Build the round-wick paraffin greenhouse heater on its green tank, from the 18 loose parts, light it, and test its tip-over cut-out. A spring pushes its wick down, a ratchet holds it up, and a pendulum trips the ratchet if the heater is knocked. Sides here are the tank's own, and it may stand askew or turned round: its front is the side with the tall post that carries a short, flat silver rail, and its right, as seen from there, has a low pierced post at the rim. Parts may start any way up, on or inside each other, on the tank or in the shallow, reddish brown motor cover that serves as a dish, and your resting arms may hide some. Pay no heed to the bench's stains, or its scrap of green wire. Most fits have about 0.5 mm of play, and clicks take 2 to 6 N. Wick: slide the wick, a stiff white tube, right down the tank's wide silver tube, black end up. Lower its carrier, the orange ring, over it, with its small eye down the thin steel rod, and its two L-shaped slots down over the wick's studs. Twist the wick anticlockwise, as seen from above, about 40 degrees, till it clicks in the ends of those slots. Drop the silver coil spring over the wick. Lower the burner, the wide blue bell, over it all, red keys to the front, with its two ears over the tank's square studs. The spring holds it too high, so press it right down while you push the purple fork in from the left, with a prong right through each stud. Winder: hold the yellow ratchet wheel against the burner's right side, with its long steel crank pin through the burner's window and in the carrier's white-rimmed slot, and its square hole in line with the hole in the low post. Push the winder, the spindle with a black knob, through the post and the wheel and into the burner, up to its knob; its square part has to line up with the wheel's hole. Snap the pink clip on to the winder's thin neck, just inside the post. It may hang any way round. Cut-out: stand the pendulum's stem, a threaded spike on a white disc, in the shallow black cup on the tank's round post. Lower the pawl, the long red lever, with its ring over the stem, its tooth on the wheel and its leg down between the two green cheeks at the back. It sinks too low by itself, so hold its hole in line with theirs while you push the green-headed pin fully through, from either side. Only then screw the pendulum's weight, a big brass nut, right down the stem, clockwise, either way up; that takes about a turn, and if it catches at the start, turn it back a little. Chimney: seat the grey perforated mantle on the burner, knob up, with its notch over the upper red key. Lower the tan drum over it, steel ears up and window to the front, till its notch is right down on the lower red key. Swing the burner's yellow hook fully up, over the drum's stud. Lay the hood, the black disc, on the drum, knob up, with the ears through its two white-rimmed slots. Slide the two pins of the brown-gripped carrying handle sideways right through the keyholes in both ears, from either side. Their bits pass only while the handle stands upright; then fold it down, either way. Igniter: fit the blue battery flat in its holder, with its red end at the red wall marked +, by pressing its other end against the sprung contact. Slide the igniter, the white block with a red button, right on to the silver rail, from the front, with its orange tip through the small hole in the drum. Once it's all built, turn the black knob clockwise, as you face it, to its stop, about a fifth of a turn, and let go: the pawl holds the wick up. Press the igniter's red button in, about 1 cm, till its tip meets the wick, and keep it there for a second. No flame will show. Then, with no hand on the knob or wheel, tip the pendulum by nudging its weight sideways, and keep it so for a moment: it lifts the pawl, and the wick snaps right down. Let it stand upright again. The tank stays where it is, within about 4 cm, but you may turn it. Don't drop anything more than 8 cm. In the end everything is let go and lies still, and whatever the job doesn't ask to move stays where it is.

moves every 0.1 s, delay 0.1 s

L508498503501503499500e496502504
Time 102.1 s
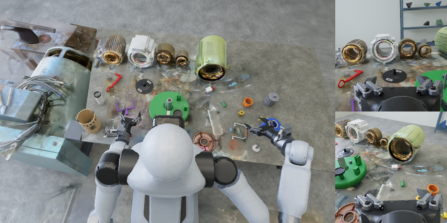C562 R622750370473555579591489540090e612722226 L458783400515523596599502484090e433766241

L531492509504511497500e485506514
L559484514507521494500e469510529
L580479511508530492500e456512543
L588476502509536493500e447508556
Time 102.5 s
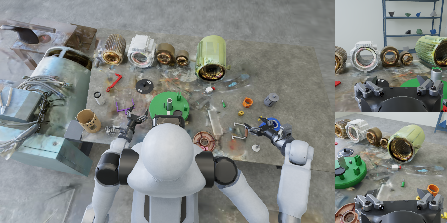C562 R622750370473555579591489540090e612722226 L479777402544512589590496456090e421768253

L583478490510539495500e441500566
L568485479509540498500e438489571
L544494472507538502500e439476572
L516499472505534505500e442463567
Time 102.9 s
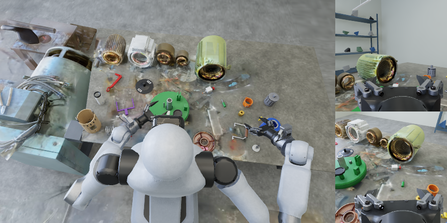C562 R622750370473555579591489540090e612722226 L504769394583500556556499417090e401766275

L491503477504529507500e449453559
L472503485504523508500e457448548
L460502493503517508500e465448536
L457499498503512508500e474454524
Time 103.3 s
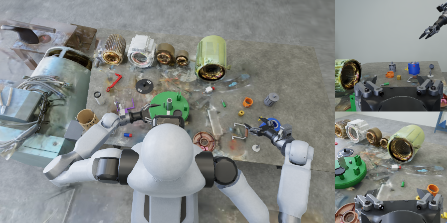C562 R622750370473555579591489540090e612722226 L496768385599506516516508402090e380746298

L463498501502508506500e483464515
L477497502501504504500e490478508
L491500502e496491503
hold
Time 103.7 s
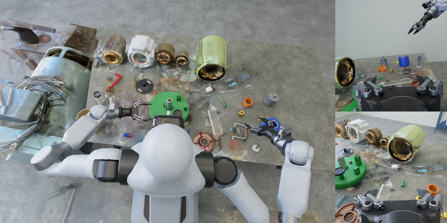C562 R622750370473555579591489540090e612722226 L485767386599512509508511401090e374734303

hold
hold
hold
L501500500e500500501
L506500501499501500500e501502504
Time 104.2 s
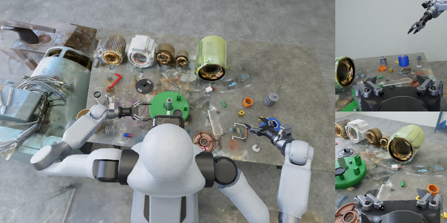C562 R622750370473555579591489540090e612722226 L485767385599512509508511401090e374734304

L512499502498501500500e503503510
L519498503497502500500e504504515
L525498504496503500500e505504520
L531497504496503501500e507504525
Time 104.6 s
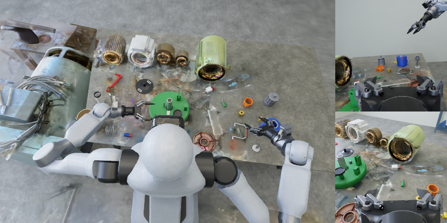C562 R622750370473555579591489540090e612722226 L491767386599513506505508400090e375735309

L534499503496504503500e508502529
L537499500496506505500e509498534
L538500499496507507500e510494538
L537502497497507508500e511489540
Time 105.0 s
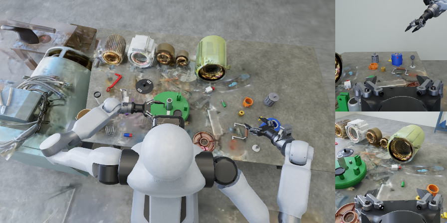C562 R622750370473555579591489540090e612722226 L504767387598519499499501400090e378735321

L535505495498507510500e511484541
L530510494498507514500e512478541
L524513495499507516500e513473541
L515516497501506517500e513467538
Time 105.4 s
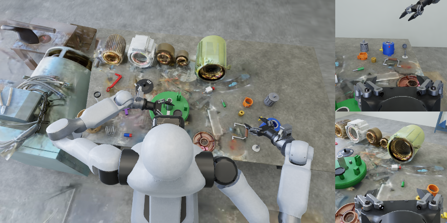C562 R622750370473555579591489540090e612722226 L517770386593535489490495401090e383728338

L506519500502504519500e513462534
L497520503503503521500e513459530
L489519506504502521500e513458526
L482518510504501520500e512458520
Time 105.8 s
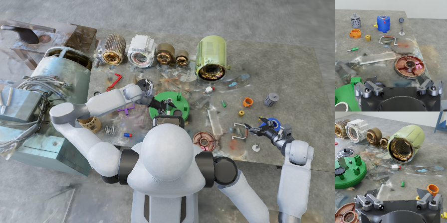C562 R622750370473555579591489540090e612722226 L518779387576563486486495401090e389711352

L476517513505500519500e511459516
L473513516505499518500e510462511
L472509516505498516500e508466507
L476506514505498512500e507472504
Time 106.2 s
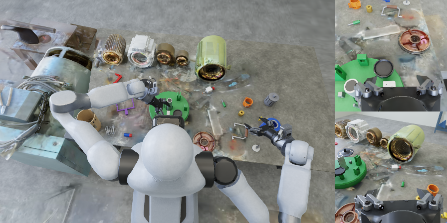C562 R622750370473555579591489540090e612722226 L509784392559580491488497401090e393697357

L481504510503499509500e505479502
L489502505501499506500e504488502
L496500503e501495501
hold
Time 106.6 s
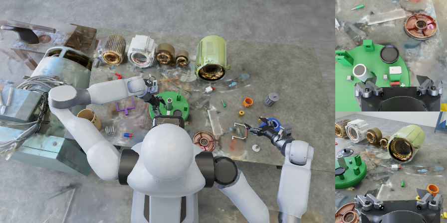C562 R622750370473555579591489540090e612722226 L503785396550586495490500400090e395690358

hold
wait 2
R500501501e500502501
R500504504501500503500e501508503
R498508508502500506500e501517507
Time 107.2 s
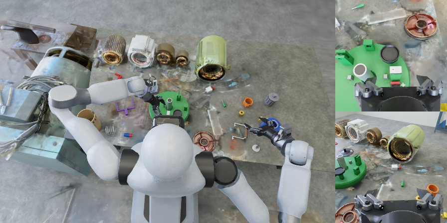C562 R622750370472555579591490539090e612725228 L503785396550586495491500400090e395689358

R497513513503499508500e502525512
R494517518503499509500e503532517
R490520523503498511500e503536523
R483521528503496512500e504539529
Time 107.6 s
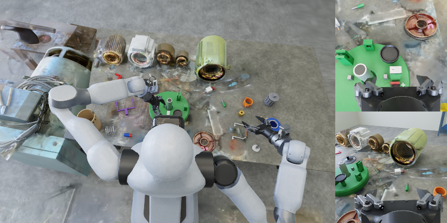C562 R620756376465548580592499540090e613734233 L503785396550586495491500400090e395689358

R478523533503495513500e504540535
R472523538503493513500e504539540
R466522541503491511500e505536545
R460519543503490510500e505533549
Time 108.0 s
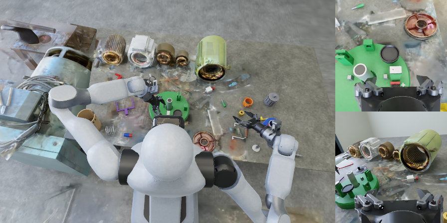C562 R608767392449536578586514550090e615751250 L503785396550586495491500400090e395689358

R455517543502489509500e504528552
R453514542501488506500e505523554
R453511540500487504500e505517554
R454508536500488503500e505512552
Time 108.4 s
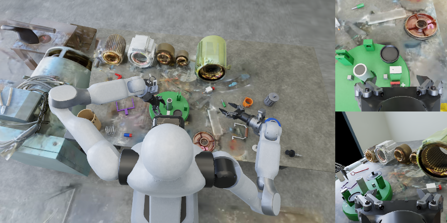C562 R588774410433529568574520564090e617761270 L503785396550586495491500400090e395689358

R458506532500489501500e504507547
R463505527500489499500e504503543
R470503522500491498500e503500538
R476503517500493498500e502498529
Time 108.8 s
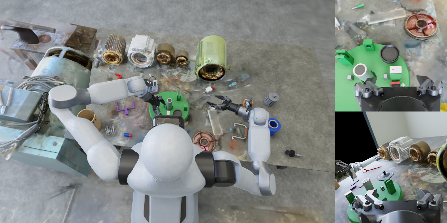C562 R574776420424529559565521573090e619763287 L503785396550586495491500400090e395689358

R483502512500495499500e502498522
R491501507500497499500e501498513
R497501503e501499506
hold
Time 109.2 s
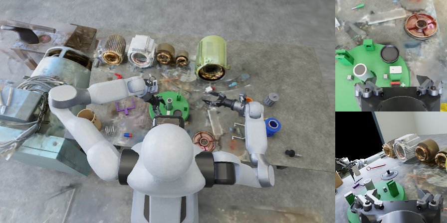C562 R567776425421530554560520577090e619763295 L503785396550586495491500400090e395689358

hold
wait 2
R498501501e500500502
R491502502500497500500e499500507
R481503505500495499500e498500515
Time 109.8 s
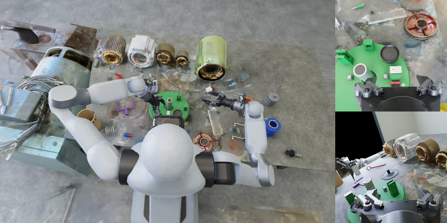C562 R567777425421531553560519578090e619763296 L503785396550586495491500400090e395689358

R471505508500493498500e497500522
R462506508500491497500e496498529
R457507508500489496500e496496534
R453508508500487495500e495493540
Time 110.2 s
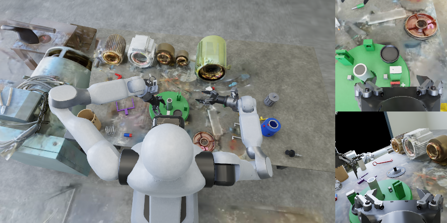C562 R554779428417534544551517584090e618762306 L503785396550587495491500400090e395689358

R453509508500486493500e495489544
R454510507500485491500e494485546
R458511506501485489500e494481546
R464512505501486487500e494477545
